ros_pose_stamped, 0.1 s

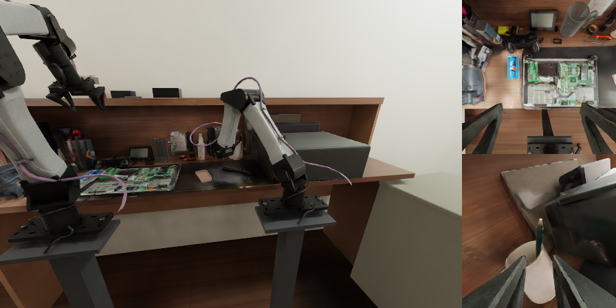R 458 -207 118, 71 -70 -1, -65 -66 -36, 30. L 269 352 310, 48 0 -88, 0 -100 0, 90. Camera -395 -64 338, 94 -13 -32, -14 -99 0
right_pose: {position: {x: 0.4581, y: -0.2067, z: 0.1181}, orientation: {x: 0.598, y: -0.384, z: 0.689, w: 0.142}}
right_gripper: {position: 0.0299}
left_pose: {position: {x: 0.2689, y: 0.3520, z: 0.3100}, orientation: {x: 0.969, y: 0.001, z: 0.247, w: 0.002}}
left_gripper: {position: 0.0896}

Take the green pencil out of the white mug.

right_pose: {position: {x: 0.4582, y: -0.2070, z: 0.1268}, orientation: {x: 0.588, y: -0.396, z: 0.692, w: 0.132}}
right_gripper: {position: 0.0302}
left_pose: {position: {x: 0.2688, y: 0.3520, z: 0.3100}, orientation: {x: 0.969, y: 0.001, z: 0.247, w: 0.002}}
